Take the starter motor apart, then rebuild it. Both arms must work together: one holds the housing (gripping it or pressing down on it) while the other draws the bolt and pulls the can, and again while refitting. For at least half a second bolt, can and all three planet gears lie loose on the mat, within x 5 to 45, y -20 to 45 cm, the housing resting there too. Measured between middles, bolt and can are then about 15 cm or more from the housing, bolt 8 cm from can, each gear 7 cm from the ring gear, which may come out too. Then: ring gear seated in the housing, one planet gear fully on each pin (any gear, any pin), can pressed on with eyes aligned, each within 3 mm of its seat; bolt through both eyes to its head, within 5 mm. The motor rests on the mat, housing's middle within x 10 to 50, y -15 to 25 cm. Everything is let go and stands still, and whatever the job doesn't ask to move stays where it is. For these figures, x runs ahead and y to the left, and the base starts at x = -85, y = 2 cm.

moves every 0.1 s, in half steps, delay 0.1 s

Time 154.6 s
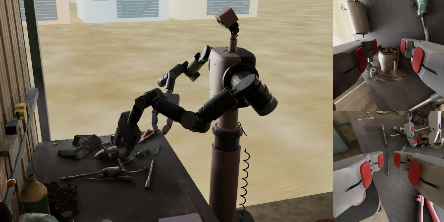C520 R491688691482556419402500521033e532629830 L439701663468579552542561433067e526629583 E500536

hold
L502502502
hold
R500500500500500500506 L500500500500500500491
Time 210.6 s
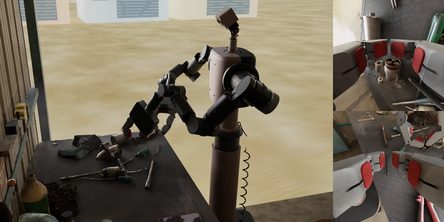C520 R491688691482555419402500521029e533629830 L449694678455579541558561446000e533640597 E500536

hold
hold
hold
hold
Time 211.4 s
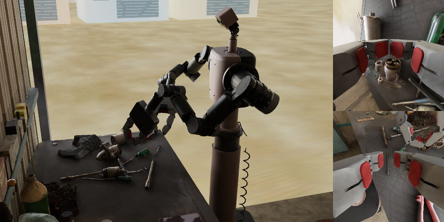C520 R491688691482555419402500521033e533629830 L449694678455579541558561446000e533640597 E500536

hold
hold
hold
R500500500500500500505
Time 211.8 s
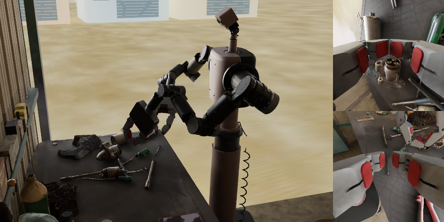C520 R491688691482555419402500521025e533629830 L449694678455579541558561446000e533640597 E500536

R500500500500500500506
hold
hold
hold
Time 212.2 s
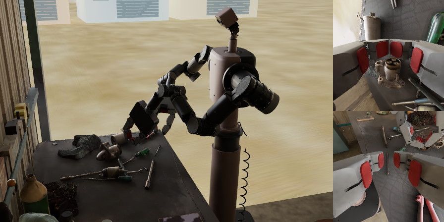C520 R491688691482555419402500521030e533629830 L449694678455579541558561446000e533640597 E500536

hold
R500500500500500500505
R500500500500500500506
hold
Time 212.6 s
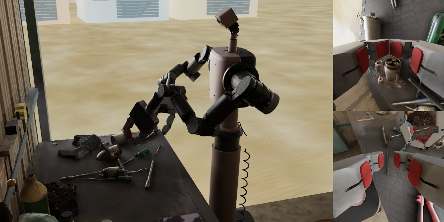C520 R491688691482555419402500521033e533629830 L449694678455579541558561446000e533640597 E500536

hold
hold
hold
hold
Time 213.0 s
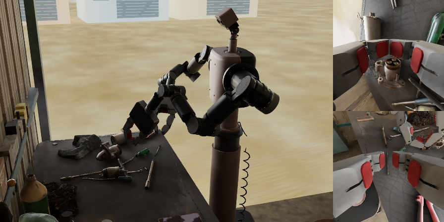C520 R491688691482555419402499521025e533629830 L449694678455579541558561446000e533640597 E500536

R500500500500500500506
R500502500500500500506
hold
hold
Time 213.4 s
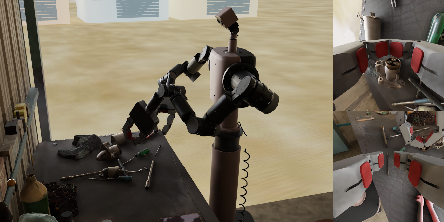C520 R491688691482555418402499521031e533629830 L449694678455579541558561446000e533640597 E500536

hold
R500500500500500500505
R500500500500500500505
hold
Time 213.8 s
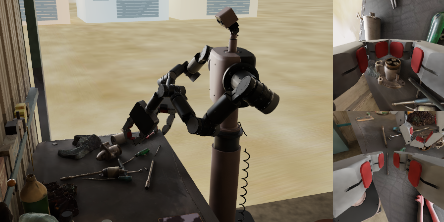C520 R491688691482555418402500521032e533629830 L449694678455579541558561446000e533640597 E500536

hold
hold
hold
hold
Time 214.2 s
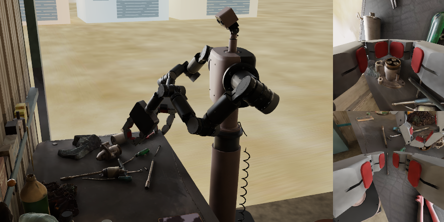C520 R491688691482555418402500521026e533629830 L449694678455579541558561446000e533640597 E500536

R500500502500500500506
R500500500500500500506
hold
hold
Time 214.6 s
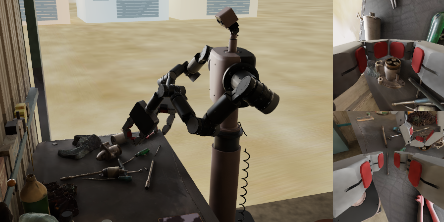C520 R491688691482555418402499521033e533629830 L449694678455579541558561446000e533640597 E500536

hold
hold
hold
R500502500500500500506
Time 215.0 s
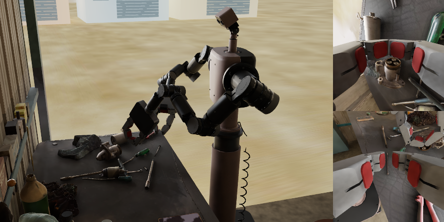C520 R491688691482555418402499521026e533629830 L449694678455579541558561446000e533640597 E500536

R500502500500500500506
hold
hold
hold
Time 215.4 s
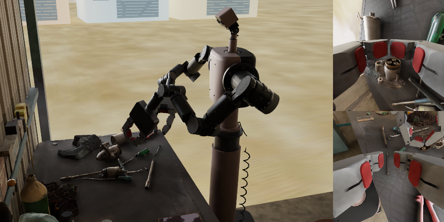C520 R491688691482555418402499521032e533629830 L449694678455579541558561446000e533640597 E500536

hold
hold
R500500500500500500506
hold
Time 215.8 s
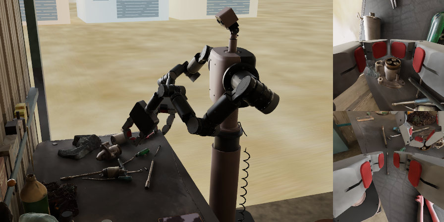C520 R491688691482555418402499521031e533629830 L449694678455579541558561446000e533640597 E500536

hold
hold
hold
R500500500500500500505
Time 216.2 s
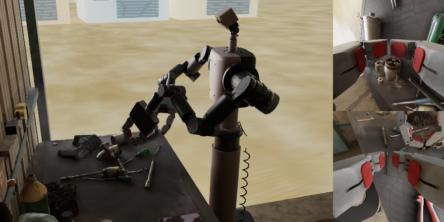C520 R491688691482555418402499521025e533629830 L449694678455579541558561446000e533640597 E500536

R500500502500500500506
R500500502500500500505
hold
hold
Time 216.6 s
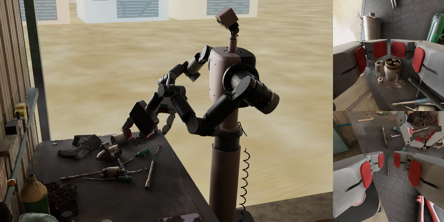C520 R491688691482555418402500521031e533629830 L449694678455579541558561446000e533640597 E500536

hold
hold
R500500500500500500506
hold
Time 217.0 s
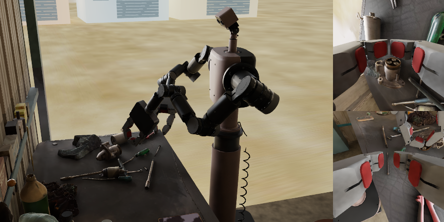C520 R491688691482555418402500521032e533629830 L449694678455579541558561446000e533640597 E500536

hold
hold
hold
hold
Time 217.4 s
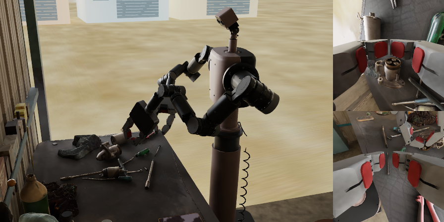C520 R491688691482555418402500521025e533629830 L449694678455579541558561446000e533640597 E500536

R500500500500500500506
R500500500500500500505
hold
hold
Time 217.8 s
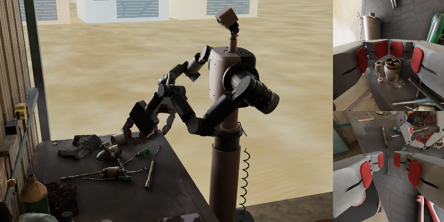C520 R491688691482555418402500521033e533629830 L449694678455579541558561446000e533640597 E500536

hold
hold
hold
R500502500500500500506
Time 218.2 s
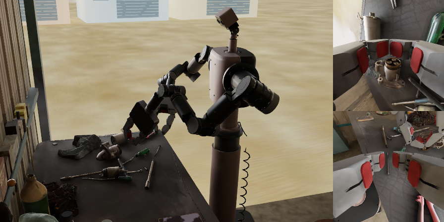C520 R491688691482555418402500521029e533629830 L449694678455579541558561446000e533640597 E500536

hold
hold
hold
hold
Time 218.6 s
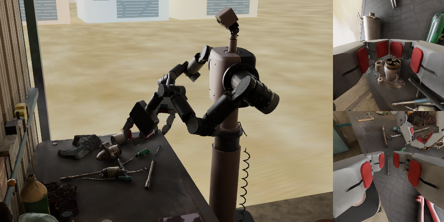C520 R491688691482555418402500521027e533629830 L449694678455579541558561446000e533640597 E500536

hold
R500500500500500500507
hold
hold
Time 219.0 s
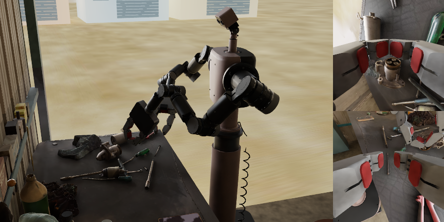C520 R491688691482555418402500521033e533629830 L449694678455579541558561446000e533640597 E500536

hold
hold
hold
R500500500500500500506
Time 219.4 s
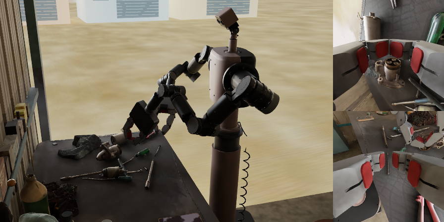C520 R491688691482555418402500521025e533629830 L449694678455579541558561446000e533640597 E500536

hold
hold
hold
hold
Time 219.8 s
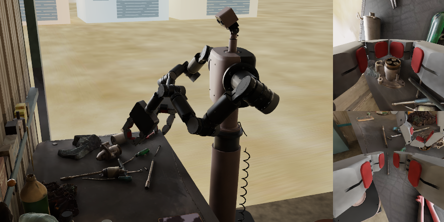C520 R491688691482555418402500521027e533629830 L449694678455579541558561446000e533640597 E500536

hold
R500500500500500500507
hold
hold
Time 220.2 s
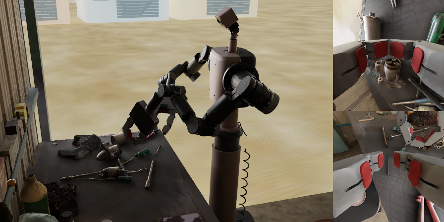C520 R491688691482555418402500521033e533629830 L449694678455579541558561446000e533640597 E500536

hold
hold
R500500500500500500506
R500500500500500500505
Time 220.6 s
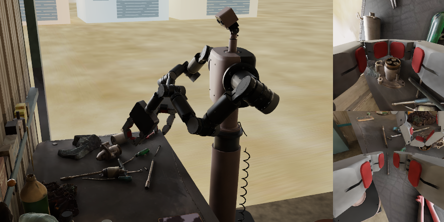C520 R491688691482555418402500521032e533629830 L449694678455579541558561446000e533640597 E500536

hold
hold
L495504494500502500518
R500500500500500500505 L491510489500502500518
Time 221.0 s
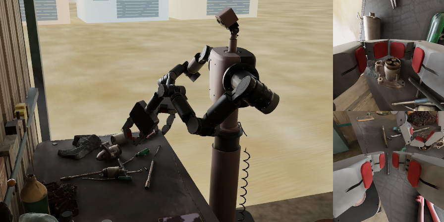C520 R491688691482555418402500521025e533629830 L449694678455579542558561446006e533640596 E500536

R500500500500500500506 L489512487500502500526
L489512487500502500518
L487512485500502500523
L489512487500502500518
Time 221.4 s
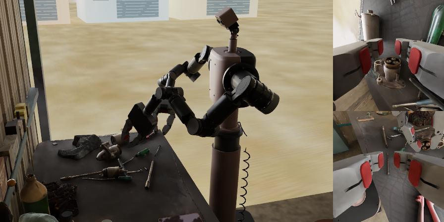C520 R491688691482555418402500521031e533629830 L447696676456579543556562445044e533640595 E500536

L487512487500500500519
L487510485500502500513
R500500500500500500506 L487508485
R500502500500500500506 L485508485
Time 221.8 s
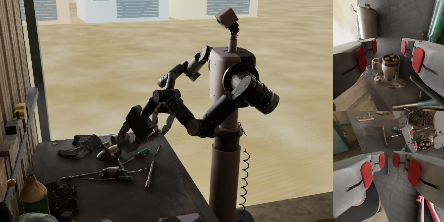C520 R491688691482555418402500521027e533629830 L445698674457579544556562444070e532640593 E500536

L485508485
L487506485
L487506487
L485506487
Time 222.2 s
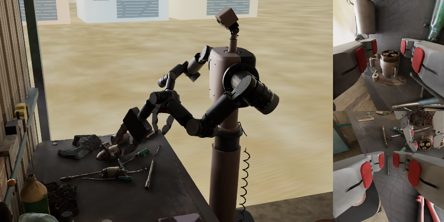C520 R491688691482555418402500521028e533629830 L442700671457579544556562444069e532639591 E500536

L491504491
R500500500500500500506 L498500496
R500500500500500500505
hold
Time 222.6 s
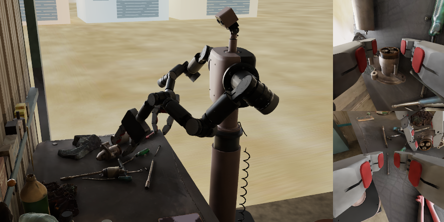C520 R491688691482555418402500521033e533629830 L440701669457579544556561444069e531638590 E500536

hold
hold
hold
R500500500500500500507
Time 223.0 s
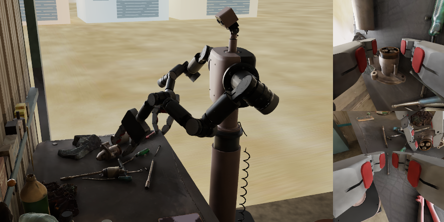C520 R491688691482555418402500521026e533629830 L440701669457579543556561444069e531638590 E500536

R500500500500500500506
hold
hold
hold
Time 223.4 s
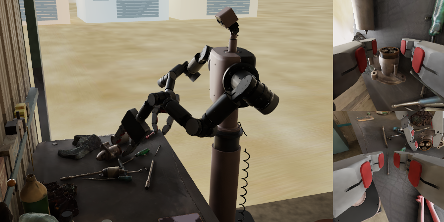C520 R491688691482555418402500521030e533629830 L440701669457579543556561444069e531638590 E500536

hold
R500500500500500500505
R500500500500500500506
hold
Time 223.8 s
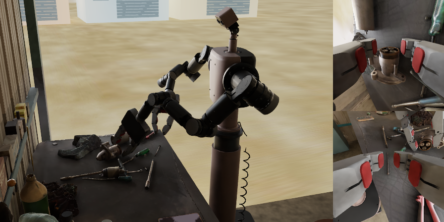C520 R491688691482555418402500521033e533629830 L440701669457579543556561444069e531638590 E500536

hold
hold
hold
R500500500500500500505
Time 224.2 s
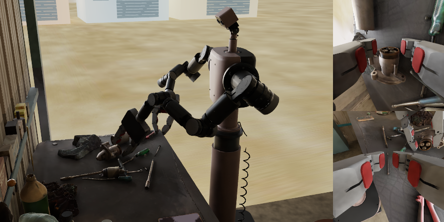C520 R491688691482555418402500521026e533629830 L440701669457579543556561444069e531638590 E500536

R500500500500500500506
hold
hold
hold
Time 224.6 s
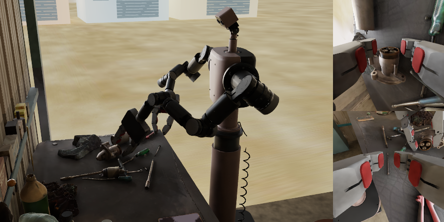C520 R491688691482555418402500521033e533629830 L440701669457579543556561444069e531638590 E500536

hold
hold
R500500500500500500507
hold
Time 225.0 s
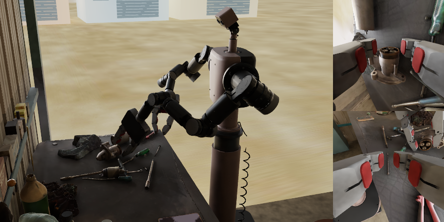C520 R491688691482555418402500521032e533629830 L440701669457579543556561444069e531638590 E500536

hold
hold
hold
hold
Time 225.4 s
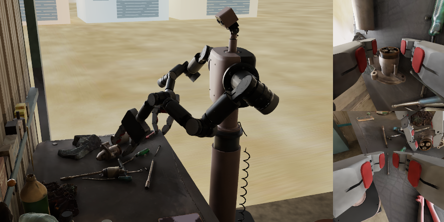C520 R491688691482555418402500521026e533629830 L440701669457579543556561444069e531638590 E500536

R500500500500500500506
R500502500500500500505
hold
hold
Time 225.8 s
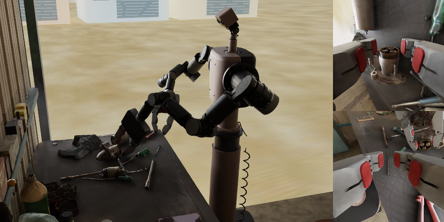C520 R491688691482555418402500521033e533629830 L440701669457579543556561444069e531638590 E500536

hold
hold
hold
R500500500500500500506
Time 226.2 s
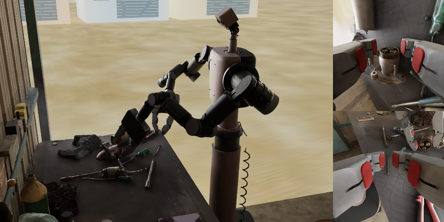C520 R491688691482555418402500521026e533629830 L440701669457579543556561444069e531638590 E500536

R500500500500500500506
hold
hold
hold
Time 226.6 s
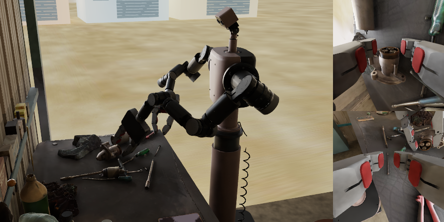C520 R491688691482555418402500521032e533629830 L440701669457579543556561444069e531638590 E500536

hold
hold
R500500500500500500507
hold
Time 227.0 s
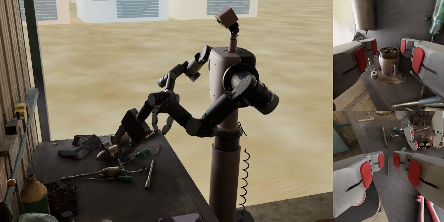C520 R491688691482555418402500521032e533629830 L440701669457579543556561444069e531638590 E500536

hold
hold
hold
hold
